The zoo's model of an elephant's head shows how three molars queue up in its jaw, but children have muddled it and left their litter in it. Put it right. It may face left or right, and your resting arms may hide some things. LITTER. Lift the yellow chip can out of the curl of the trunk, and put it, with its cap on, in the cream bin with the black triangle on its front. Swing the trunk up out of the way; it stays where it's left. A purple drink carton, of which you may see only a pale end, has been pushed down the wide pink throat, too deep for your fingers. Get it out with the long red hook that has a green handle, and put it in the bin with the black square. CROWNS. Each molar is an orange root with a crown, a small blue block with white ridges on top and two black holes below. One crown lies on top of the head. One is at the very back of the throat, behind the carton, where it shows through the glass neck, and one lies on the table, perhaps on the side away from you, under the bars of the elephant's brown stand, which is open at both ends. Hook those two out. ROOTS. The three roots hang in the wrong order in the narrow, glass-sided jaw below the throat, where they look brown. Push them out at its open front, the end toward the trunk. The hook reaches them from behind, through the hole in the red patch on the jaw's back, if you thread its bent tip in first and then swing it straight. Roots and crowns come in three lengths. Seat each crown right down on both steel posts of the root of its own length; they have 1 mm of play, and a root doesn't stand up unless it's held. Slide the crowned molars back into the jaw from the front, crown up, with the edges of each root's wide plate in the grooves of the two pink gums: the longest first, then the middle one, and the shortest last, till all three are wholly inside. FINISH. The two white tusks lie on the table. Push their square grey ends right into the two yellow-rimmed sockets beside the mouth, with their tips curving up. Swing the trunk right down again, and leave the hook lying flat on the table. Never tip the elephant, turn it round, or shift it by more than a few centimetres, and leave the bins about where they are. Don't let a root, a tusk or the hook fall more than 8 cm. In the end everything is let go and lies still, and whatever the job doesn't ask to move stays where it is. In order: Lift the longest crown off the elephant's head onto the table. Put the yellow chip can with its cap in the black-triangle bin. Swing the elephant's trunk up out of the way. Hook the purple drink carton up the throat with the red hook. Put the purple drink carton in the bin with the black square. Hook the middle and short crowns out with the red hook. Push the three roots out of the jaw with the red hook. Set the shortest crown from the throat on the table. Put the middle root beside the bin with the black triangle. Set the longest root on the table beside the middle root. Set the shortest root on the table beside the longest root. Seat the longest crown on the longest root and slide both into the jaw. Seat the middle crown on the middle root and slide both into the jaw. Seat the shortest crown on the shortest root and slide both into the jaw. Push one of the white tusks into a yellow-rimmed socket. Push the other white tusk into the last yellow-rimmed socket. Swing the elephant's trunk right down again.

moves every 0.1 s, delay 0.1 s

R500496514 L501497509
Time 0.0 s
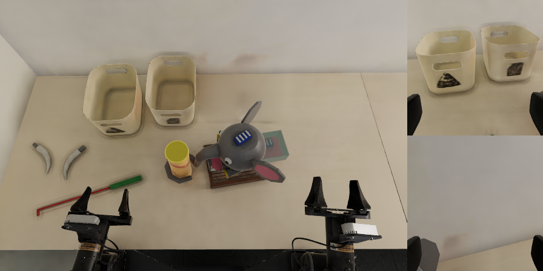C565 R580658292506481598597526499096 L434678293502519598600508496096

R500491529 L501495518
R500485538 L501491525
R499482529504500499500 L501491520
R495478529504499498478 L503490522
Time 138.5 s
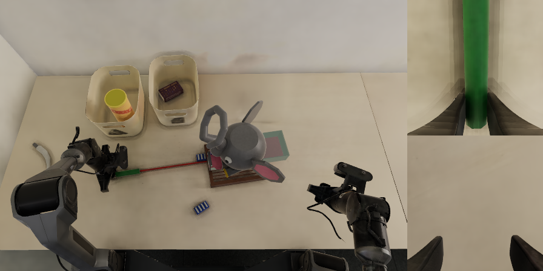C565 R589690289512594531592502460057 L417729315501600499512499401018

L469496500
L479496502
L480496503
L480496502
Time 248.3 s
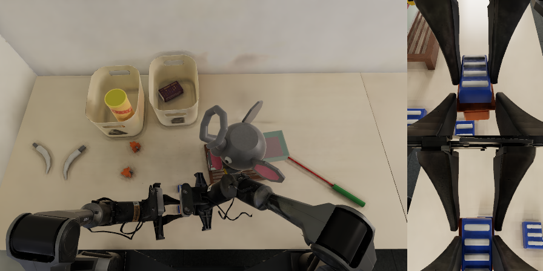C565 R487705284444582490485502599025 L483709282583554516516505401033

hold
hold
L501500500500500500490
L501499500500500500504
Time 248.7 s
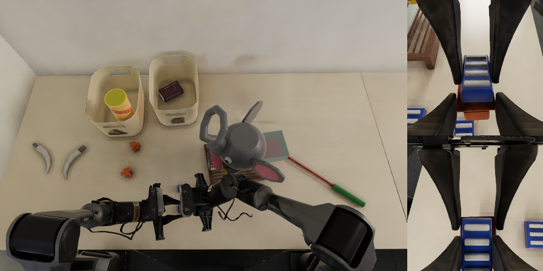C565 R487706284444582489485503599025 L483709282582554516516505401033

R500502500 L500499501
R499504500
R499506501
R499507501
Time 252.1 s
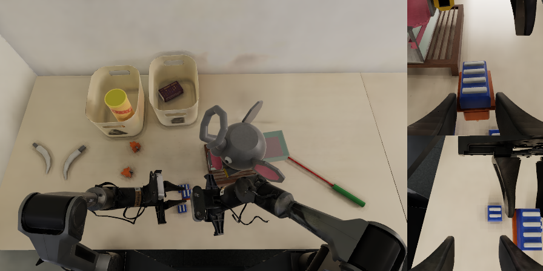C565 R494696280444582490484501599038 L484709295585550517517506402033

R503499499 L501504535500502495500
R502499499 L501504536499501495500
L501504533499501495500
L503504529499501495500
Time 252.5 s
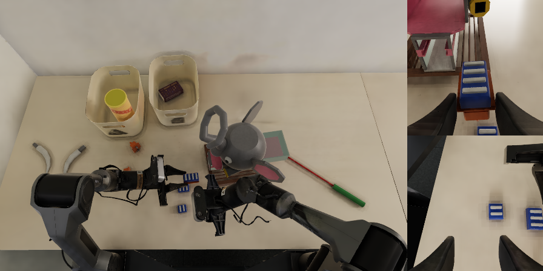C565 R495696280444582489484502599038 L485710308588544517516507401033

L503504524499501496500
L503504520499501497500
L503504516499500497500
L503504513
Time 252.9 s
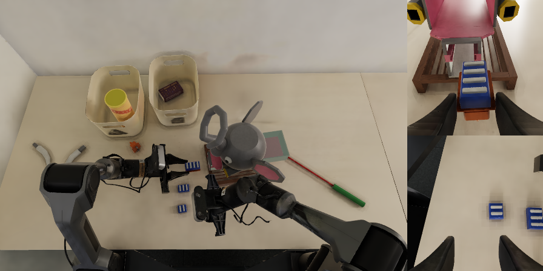C565 R495696280444582489484502599038 L486710317590540517516507401033

L502504508
L503503505
L506503502
L509503501
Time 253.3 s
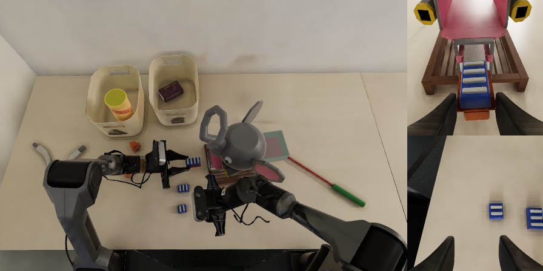C565 R495696280444582489484502599038 L486711320590539517516507402033

L510503502
L509504502
L506504502
L503505501498500501490
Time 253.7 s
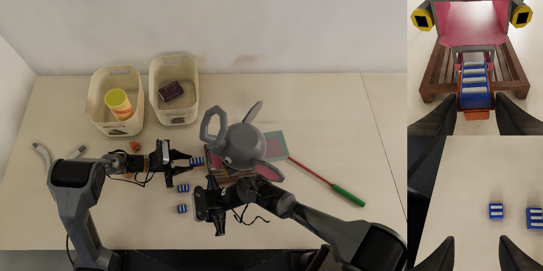C565 R495696280444582489484502599038 L489710321591538517515507401033

L501506501498500501504
L500506501
L500506500
L500505499
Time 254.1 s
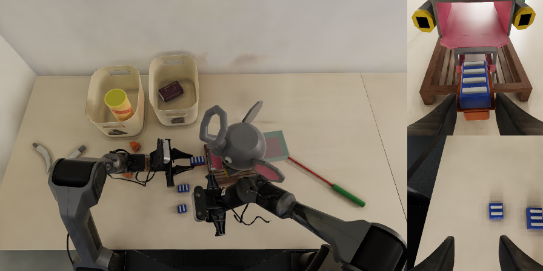C565 R495696280444582489484502599038 L490710321591538517515506401033

L500505499
L500503499499500501490
L500502499500500501504
hold
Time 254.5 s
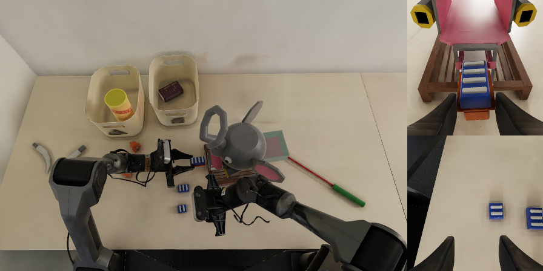C565 R495696280444582489484502599038 L490711321591539516516505401033

hold
L500500500500500500490
L500500500500500500504
L503500499500500498500
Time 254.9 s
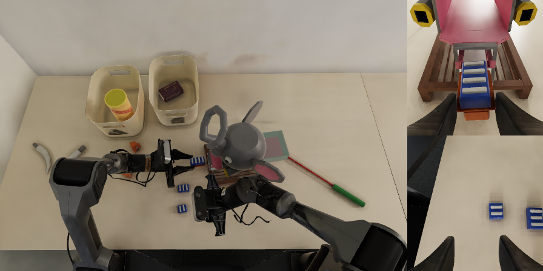C565 R495696280444582489484502599038 L490712321591539516516505401033

L506501499501500497500
L508500500501500497490
L510498501
L508497501500500498504
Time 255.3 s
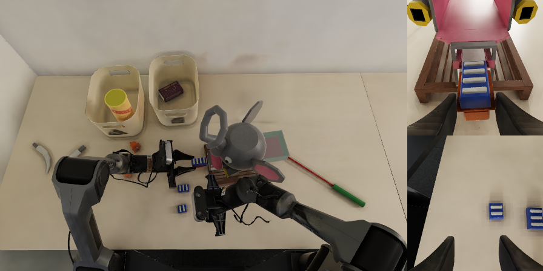C565 R495696280444582489484502599038 L491713321591538516515505401033

L508497502
L508497503
L507497503
L509497504
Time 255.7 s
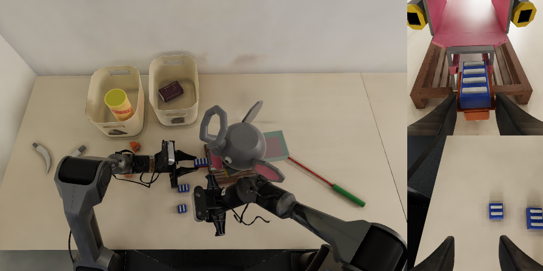C565 R495696280444582489484502599038 L493713321591538515515505401033

L500500500500500500500
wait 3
L498500500
L495500500
L494499500
L493497501500499499500
L493495502500499497500
L495495501
L497495499
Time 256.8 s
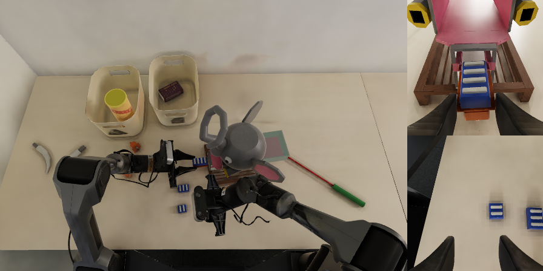C565 R495696280444582489484502599038 L492712321591538516515505401033

L498497499
L498498499
L498498499
L498498499500500499490
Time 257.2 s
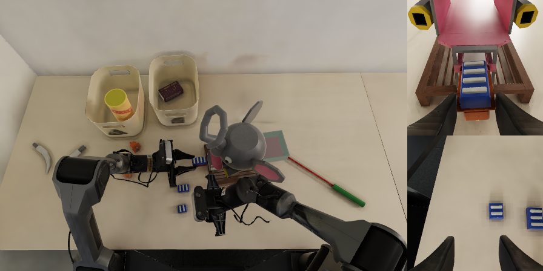C565 R495696280444582489484502599038 L491712321592537516516505401033

L498498499500500499504
hold
hold
L500500498499500500490
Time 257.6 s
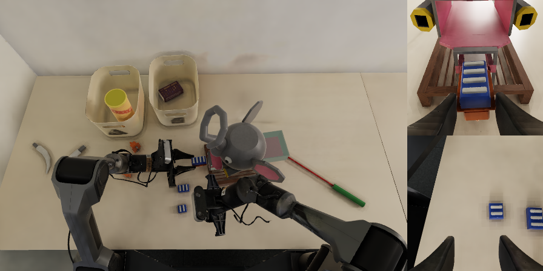C565 R495696280444582489484502599038 L491711321592536517516505401033

L500500499500500500504
hold
hold
L500500500500500500490
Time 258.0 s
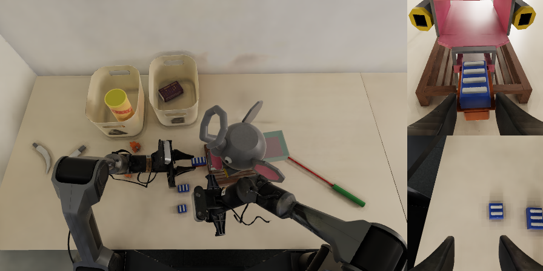C565 R495696280444582489484502599038 L491711321592536516516505401033

L503500501
L505500501501500499504
L506501502
L507500502
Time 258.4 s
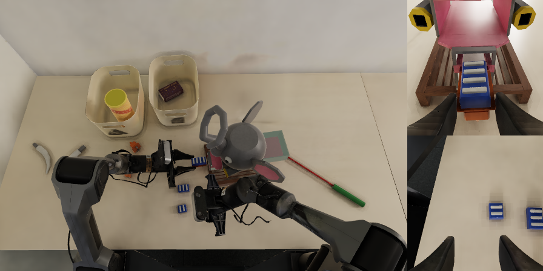C565 R495696280444582489484502599038 L491711321592536516516505401033

L506500502
L504500502
L503500504
L504500505
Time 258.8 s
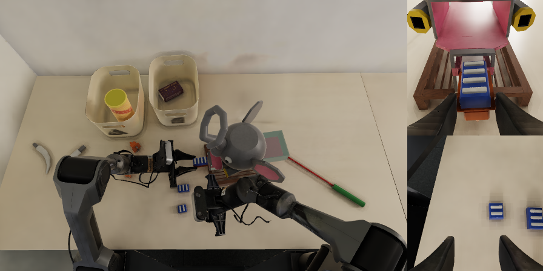C565 R495696280444582489484502599038 L492711321592535516515505401033

L504500505
L504500505
L504500503
L505500502
L507500503
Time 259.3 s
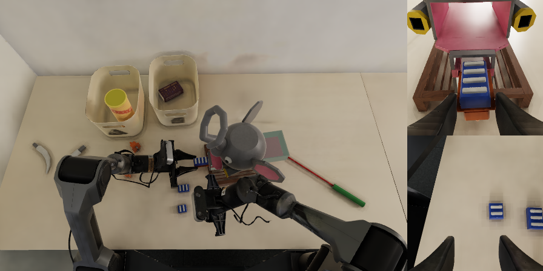C565 R495696280444582489484502599038 L493711321592535516515505401033

L508500504
L511500504
L513500504
L512499503
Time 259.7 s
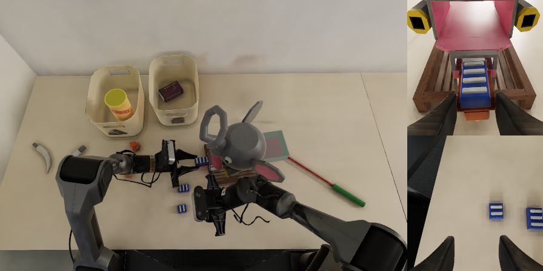C565 R495696280444582489484502599038 L494712321592536517516506401033

L500500500
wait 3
L503500501
L505499501
L508499502
L510499502
L511499502
L514499502499500500490
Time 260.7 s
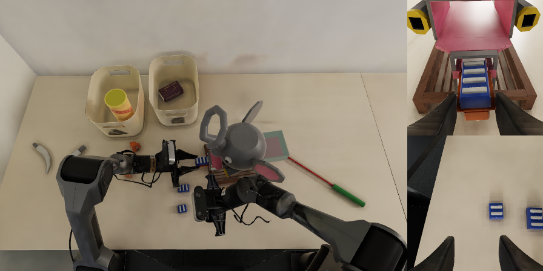C565 R495696280444582489484502599038 L494712321592535517516506401033

L500500500500500500504
hold
hold
hold
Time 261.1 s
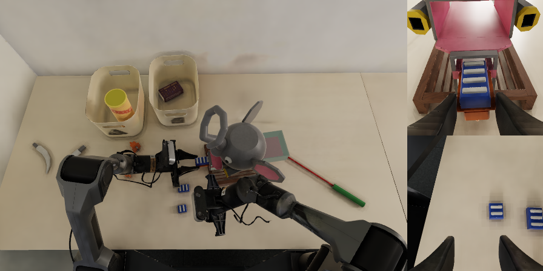C565 R495696280444582489484502599038 L494712321592535517516506401033

L501499501500500500490
L501498500
L501498501499500500504
L500497501
L500497500
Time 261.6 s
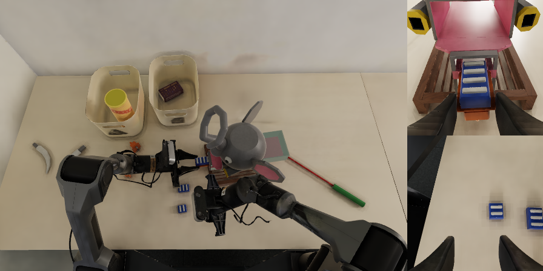C565 R495696280444582489484502599038 L494712321592535517516506401033

L500497501
L502498501
L504498501
L505497501
L507497502
L510498502
L512498502
L512498502
L500500500
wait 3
L501499500501500500500
L500499500502499500500
L499499500503499501500
L498499500504499501500
L498500500503499501500
L498499500503500501500
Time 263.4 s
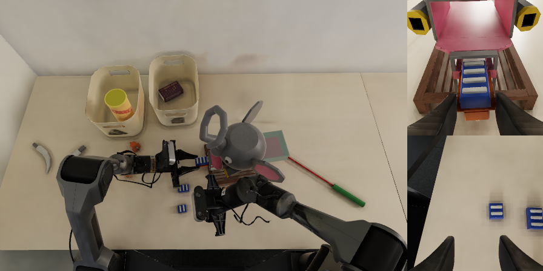C565 R495696280444582489484502599038 L494712322592535518516507402033

L500499500
L502499501
L504499501
L505499501
L506499502
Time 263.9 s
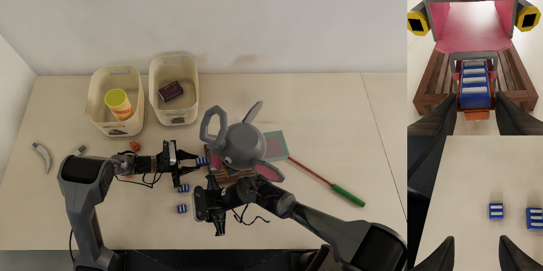C565 R495696280444582489484502599038 L495712322592535518517508402033

L508499502
L507499502
L507499502
L508499502
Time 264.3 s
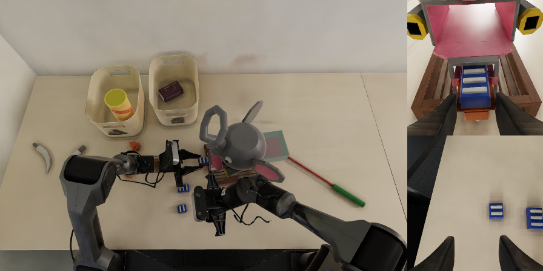C565 R495696280444582489484502599038 L497712322592535518516509402033

L508499502501500501490
L508499502501500501504
L508499502
L507500502
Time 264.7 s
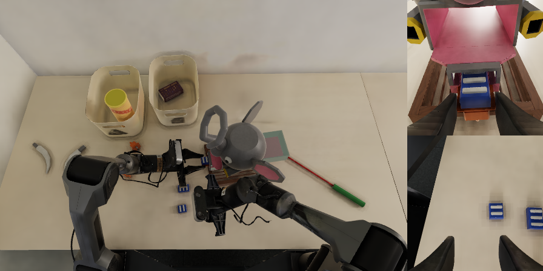C565 R495696280444582489484502599038 L500712322592536518516509402033

L507500502502500500490
L508500502501500500504
L507500502
L505500502
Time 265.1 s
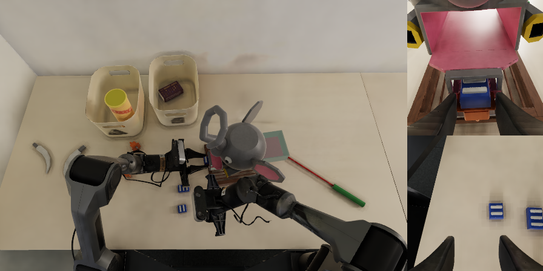C565 R495696280444582489484502599038 L502712323592536519516509402033

L503500501
L502500501501500500490
L502500501501500500504
L502500501
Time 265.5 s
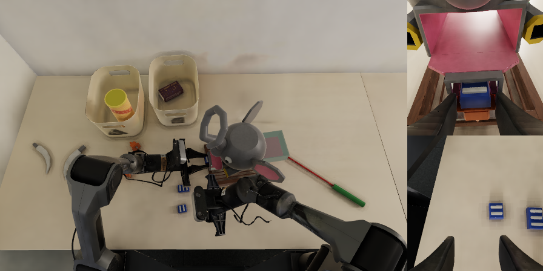C565 R495696280444582489484502599038 L502712323592536518516509402033

L502500501
L502500501
L502500501
L502500501501500500514
L502500501501500500513
